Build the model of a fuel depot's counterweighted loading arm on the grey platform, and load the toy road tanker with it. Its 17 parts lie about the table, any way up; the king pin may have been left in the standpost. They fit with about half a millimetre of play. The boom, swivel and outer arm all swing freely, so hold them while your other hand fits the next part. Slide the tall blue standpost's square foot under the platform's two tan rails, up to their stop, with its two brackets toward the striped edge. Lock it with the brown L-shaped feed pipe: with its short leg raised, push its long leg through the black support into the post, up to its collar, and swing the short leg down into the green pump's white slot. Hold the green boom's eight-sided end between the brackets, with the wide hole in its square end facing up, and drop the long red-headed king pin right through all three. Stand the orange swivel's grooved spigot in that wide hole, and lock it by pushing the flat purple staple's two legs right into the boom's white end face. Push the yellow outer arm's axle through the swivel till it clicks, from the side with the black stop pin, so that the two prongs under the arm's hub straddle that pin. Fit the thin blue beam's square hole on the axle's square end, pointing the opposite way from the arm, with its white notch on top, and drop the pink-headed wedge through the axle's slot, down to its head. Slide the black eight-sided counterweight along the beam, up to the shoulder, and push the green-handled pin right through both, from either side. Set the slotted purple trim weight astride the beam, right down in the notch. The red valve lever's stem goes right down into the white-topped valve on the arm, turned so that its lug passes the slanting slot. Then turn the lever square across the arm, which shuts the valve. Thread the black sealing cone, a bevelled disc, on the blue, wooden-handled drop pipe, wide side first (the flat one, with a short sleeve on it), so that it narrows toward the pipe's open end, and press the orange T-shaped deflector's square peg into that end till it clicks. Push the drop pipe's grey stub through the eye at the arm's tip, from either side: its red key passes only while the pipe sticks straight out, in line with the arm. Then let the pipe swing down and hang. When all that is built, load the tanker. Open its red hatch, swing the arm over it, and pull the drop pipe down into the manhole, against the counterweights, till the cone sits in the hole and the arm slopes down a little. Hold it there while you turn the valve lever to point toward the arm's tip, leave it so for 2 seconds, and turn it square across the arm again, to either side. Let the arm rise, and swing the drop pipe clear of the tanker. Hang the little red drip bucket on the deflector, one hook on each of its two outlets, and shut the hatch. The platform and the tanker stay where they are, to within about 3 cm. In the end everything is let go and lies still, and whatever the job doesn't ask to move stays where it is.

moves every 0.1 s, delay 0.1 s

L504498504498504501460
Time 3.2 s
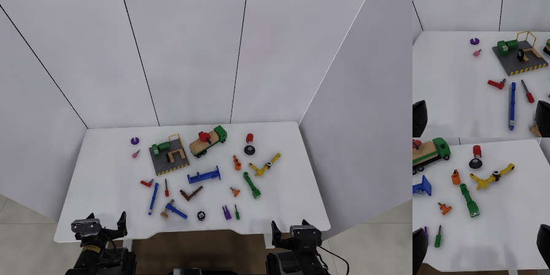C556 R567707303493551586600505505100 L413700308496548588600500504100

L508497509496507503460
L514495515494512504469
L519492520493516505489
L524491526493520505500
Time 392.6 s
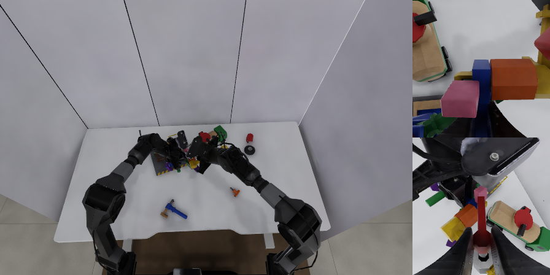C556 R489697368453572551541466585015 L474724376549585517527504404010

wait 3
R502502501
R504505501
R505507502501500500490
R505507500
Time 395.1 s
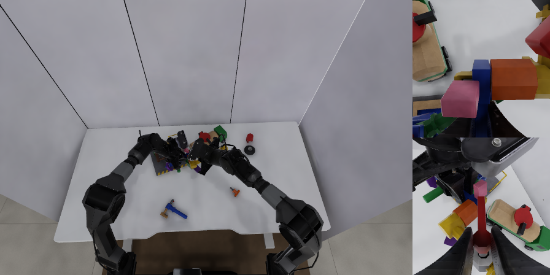C556 R490700368453571552540465585015 L473724376549585517527504404010

R503505502
R503506502
R503507502
R503506502
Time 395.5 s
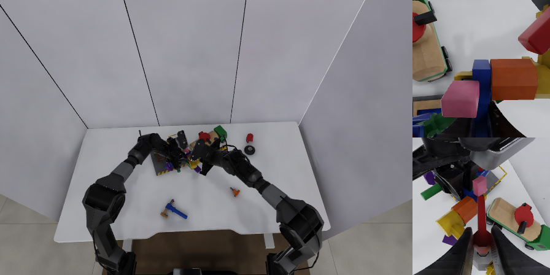C556 R491702369452571552540465585015 L473724376549585517527504404010

R503505501
R503505501
R503504502
R503505502
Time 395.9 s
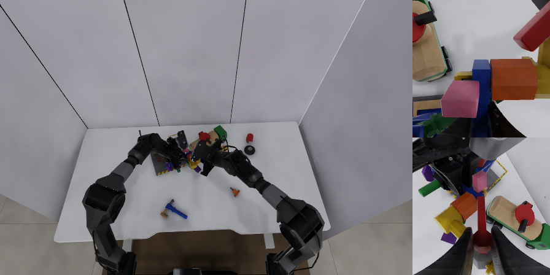C556 R492704369452571552540465585015 L473724376549585517527504404010

R503506502
R502504501
R502504501
R502504501
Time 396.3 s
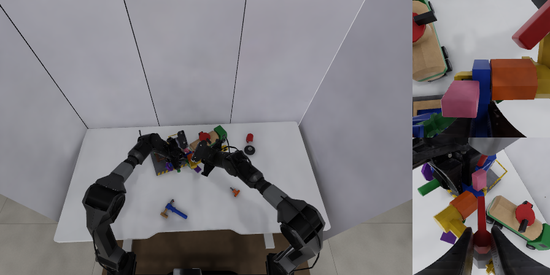C556 R493704369452570552541465584015 L473724376549585517527504404010

R502504501
R502504501
R502504501
R502504501
R502503501
R502503501
R501503501
R501502501
R501502501
R501502501
R501502501
R501502500
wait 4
R501503501498500499490
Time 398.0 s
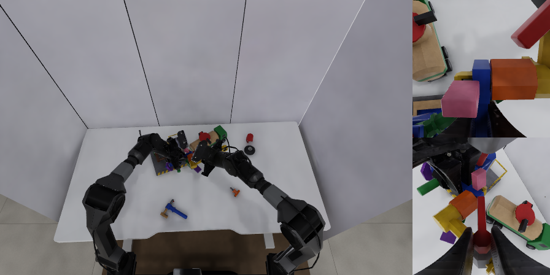C556 R493705369452570552541465584015 L473724376549585517527503404010

R500503501
R500503501
R501504501
R501504501
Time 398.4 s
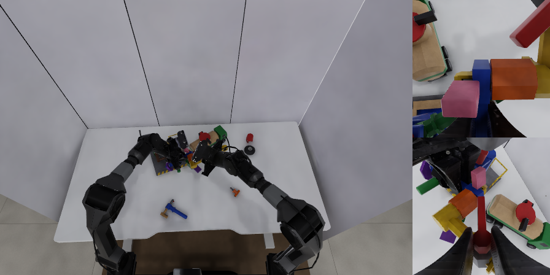C556 R493705369452570552541466585015 L473724376549585517528503404010

R500504501
R500504501
R500504501
R500504501
R500503500
R500503500
R500503500
R500500500500500500490
